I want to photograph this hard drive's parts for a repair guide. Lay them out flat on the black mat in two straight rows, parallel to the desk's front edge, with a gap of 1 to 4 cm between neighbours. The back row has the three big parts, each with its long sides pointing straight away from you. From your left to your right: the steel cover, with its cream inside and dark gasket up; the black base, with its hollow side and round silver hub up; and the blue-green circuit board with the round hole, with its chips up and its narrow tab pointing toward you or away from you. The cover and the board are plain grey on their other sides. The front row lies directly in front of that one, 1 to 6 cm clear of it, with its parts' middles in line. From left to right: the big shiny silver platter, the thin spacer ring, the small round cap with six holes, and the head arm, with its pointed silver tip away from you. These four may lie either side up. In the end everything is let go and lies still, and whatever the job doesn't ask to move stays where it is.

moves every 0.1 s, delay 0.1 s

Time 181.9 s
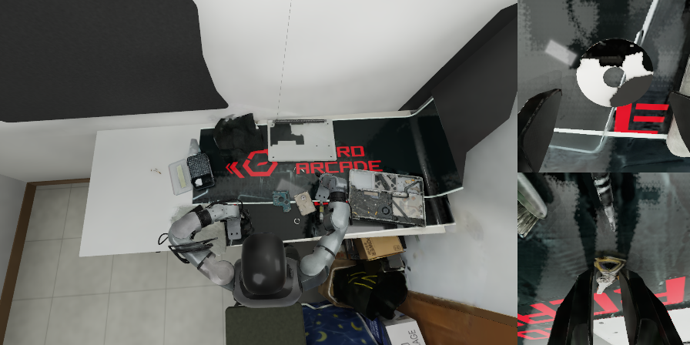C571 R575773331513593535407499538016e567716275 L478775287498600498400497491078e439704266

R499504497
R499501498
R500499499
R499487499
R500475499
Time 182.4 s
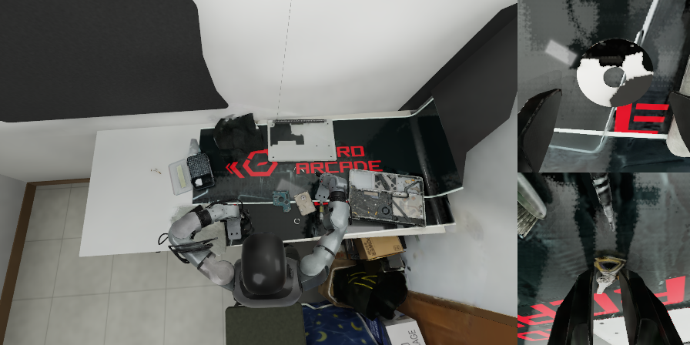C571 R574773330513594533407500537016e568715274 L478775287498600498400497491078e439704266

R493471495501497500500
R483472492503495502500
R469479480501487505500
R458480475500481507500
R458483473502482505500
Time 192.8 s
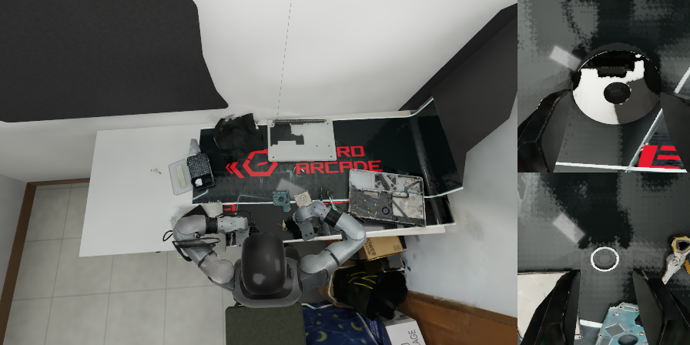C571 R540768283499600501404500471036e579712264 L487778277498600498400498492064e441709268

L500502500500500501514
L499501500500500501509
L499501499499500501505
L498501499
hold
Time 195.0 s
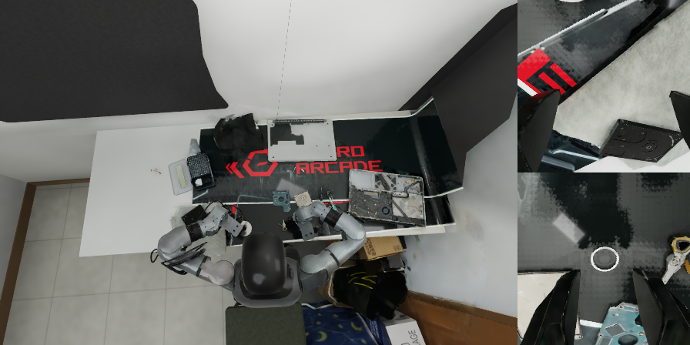C571 R540768283499600501404500471036e579712264 L459768283490599492451488414080e432702255

R502514501 L472498510503465505500
R502511501 L471499509502465505500
R502509501 L471500509502465505500
R502509499 L471500509503465505500
R502508498 L471500510504465505500
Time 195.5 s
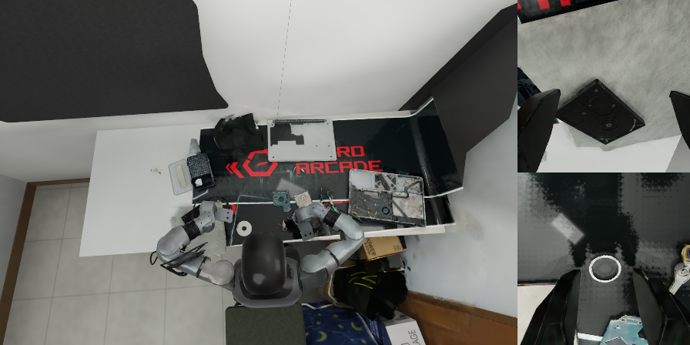C571 R540773284499600501404499471036e578715264 L445768285487599489500489401080e431702254

R502506497 L471501510505465505500
R502505497 L472501510505466504500e500509502
R502505497 L473501510504468504500e500510503
R502505497499500500494 L479499511504474503500
R502505497499501500494 L483497511505480503500
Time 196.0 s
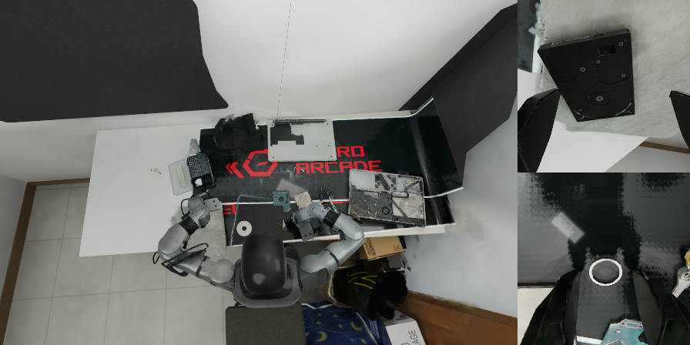C571 R540773284499600502405500470035e578715264 L432769286487598485547493412080e431705255

R501505496499501500488 L490499506503488502500
R500505496498501501488 L496499503502494501500
R500505495498501500488 L500499503
R500505494498500501491 L500499502
R499505494498500501494
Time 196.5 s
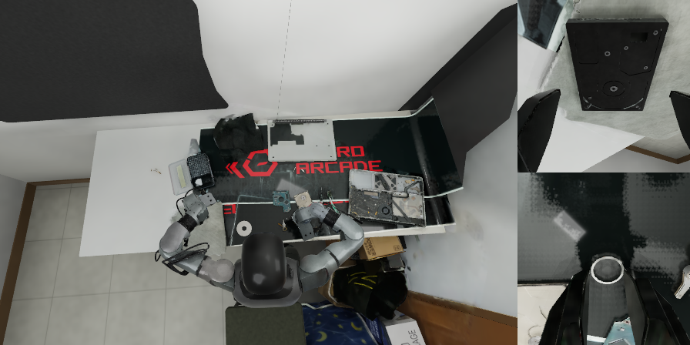C571 R541773284500600503404501471022e578715264 L429769287486598486559497419080e432706256

R499505494498500501494
R500505494498500500504
R500505494
R499505494
R499505494
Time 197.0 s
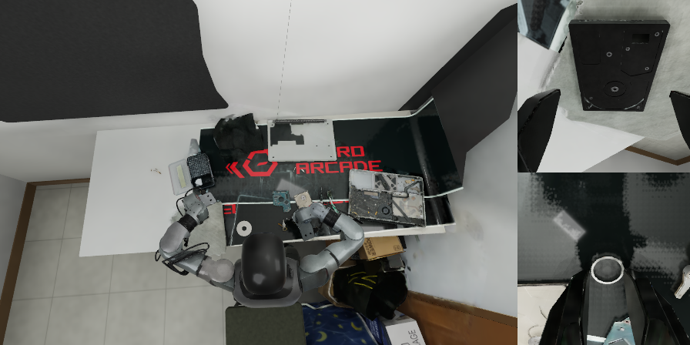C571 R541773284500600504404501470022e578714264 L429768287486598487559498420080e432706256

R499505494
R499505494
R499505494
R500502497
R500498499498500499500
R500487499
R500476498
R481474494497495503500
R462477490496490507500
R445486487495488506500
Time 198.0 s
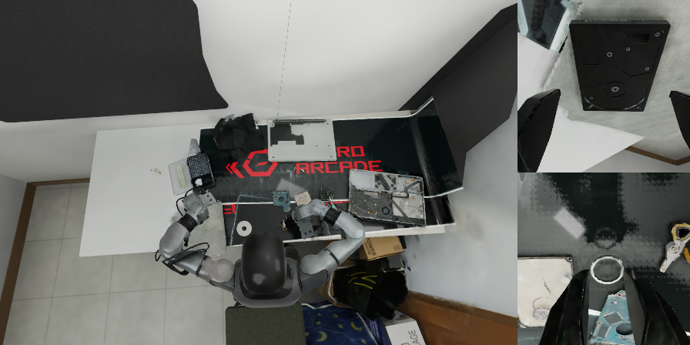C571 R537766285498600503405499467022e576712267 L429768287486598487559498420080e432706256

R441493487496489502500
R440499488497490498500
R443502490498491496500e446499530
R450506493500494495500e447495523
R457509494501497494500
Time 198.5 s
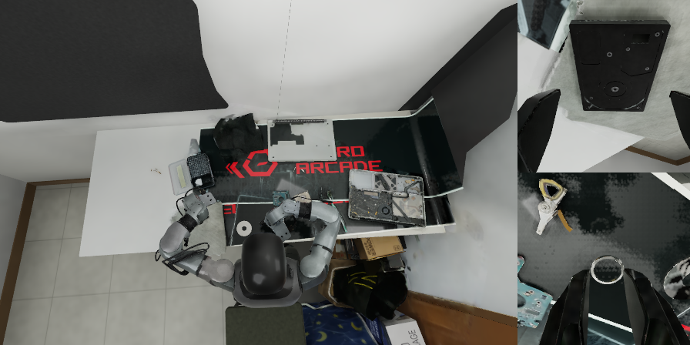C571 R509762280495600500414496449022e558715279 L429768287486598487559498420080e432706256

R474517495500500496500
R488521500
R499519504e494498501
R500516502e495494502
R502513502
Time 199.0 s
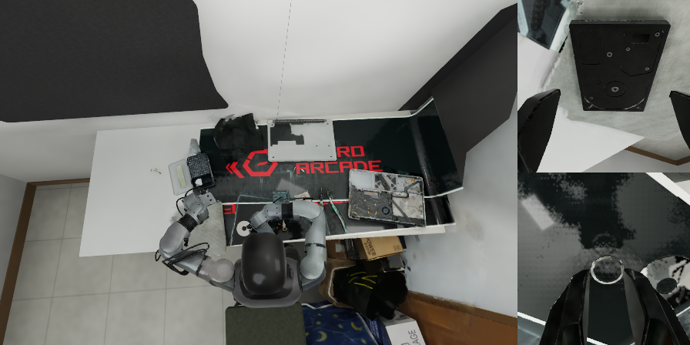C571 R499769278499600500415499447022e546715282 L429768287486598487559498420080e432706256

R502514501
R500509501
R500506501
R500503501501499500514
R500502500501499500512e498494501
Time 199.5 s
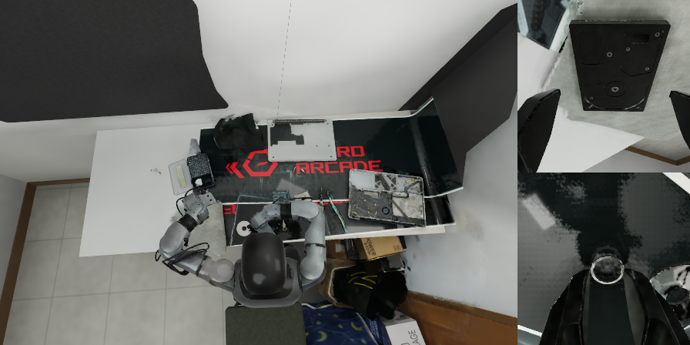C571 R500772278499600500415499448024e545715282 L429768287486598487559498420080e432706256

R500501499501499500508e498494501
hold
hold
hold
hold
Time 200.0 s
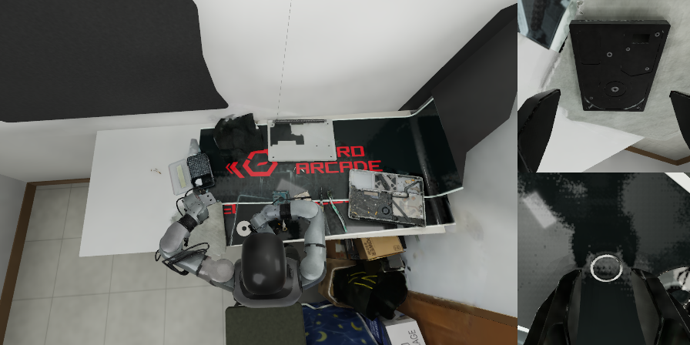C571 R500773278499600501415500447033e545713282 L429768287486598487559498420080e432706256

R500489501 L499507499499499499500
R500478501 L498514497
R504472504498500512513 L498516498
R507473507497500524513 L500513501
R510477511497499531523 L500510502
R506481510498496532517 L500508502
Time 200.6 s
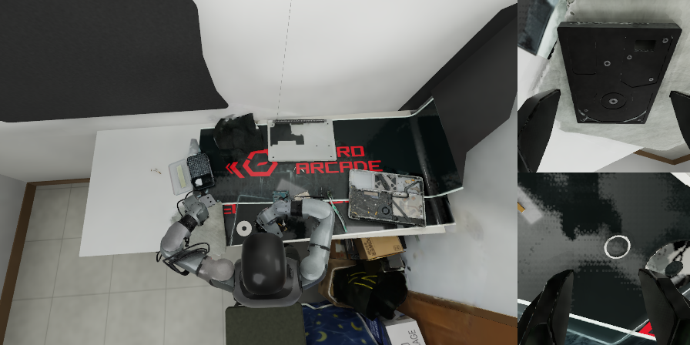C571 R504764281478598498415480450052e557710279 L428774286487598485560496420080e432709256

R506483510499496531521 L500507502
R507484511500497530513 L501507501
R507484512500498528514 L500504501501500500478
R507484513500499528508 L500501501501500500478
R508484514501500528506 L501501500500500500487
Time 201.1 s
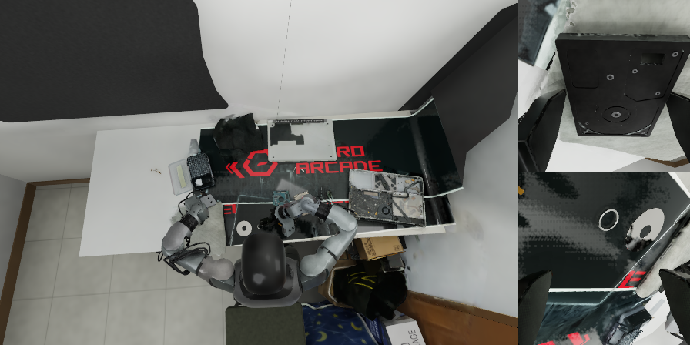C571 R508758285441581493431446451078e573711271 L428777287486598486560497420071e432710257

R510484515502500528500 L500501499500500500489
R510483516502500529500 L501501500500500500489
R511482518503501531500 L501500499500500499489
R514482519503502532500 L500500499
R515481519503502532500
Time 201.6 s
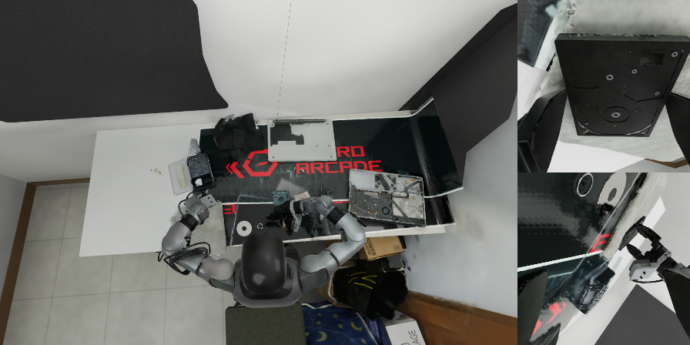C571 R513753289412547492461420454081e579715263 L428777287487598487561498421070e432710257

R516481519503502532500
R515482517503502531500e494523498
R514486514502502525500e493520500
R512488512502502519500
R508492508502501510500
